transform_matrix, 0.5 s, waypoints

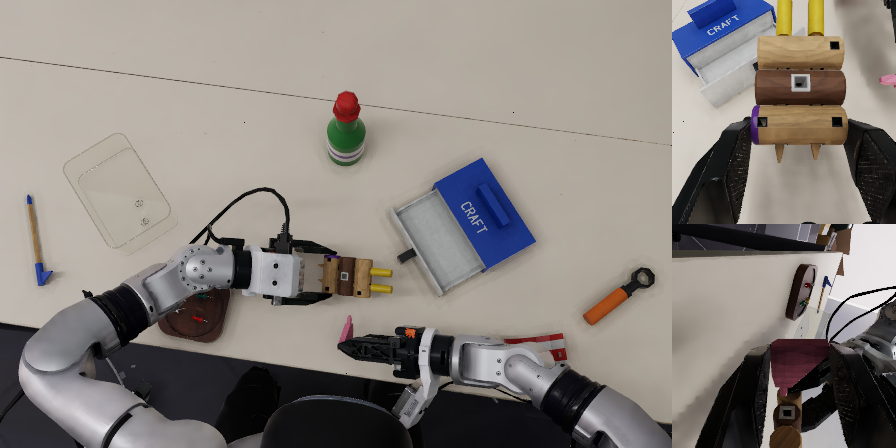R 165 -3 73, 0 93 -37, -22 36 91, 32. L 253 43 75, 16 -88 -44, -97 -6 -22, 50. Camera 88 7 970, 25 3 -97, 14 -99 0
right matrix: -0.975 -0.222 -0.001 0.165 -0.083 0.361 0.929 -0.003 -0.206 0.906 -0.370 0.073; gripper: 0.032
left matrix: -0.169 -0.973 0.158 0.253 -0.465 -0.063 -0.883 0.043 0.869 -0.223 -0.442 0.075; gripper: 0.050

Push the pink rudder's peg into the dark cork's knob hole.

right matrix: -0.977 -0.212 0.012 0.173 -0.064 0.350 0.935 0.005 -0.203 0.912 -0.356 0.073; gripper: 0.000
left matrix: -0.168 -0.973 0.160 0.253 -0.464 -0.065 -0.883 0.043 0.870 -0.223 -0.441 0.074; gripper: 0.009
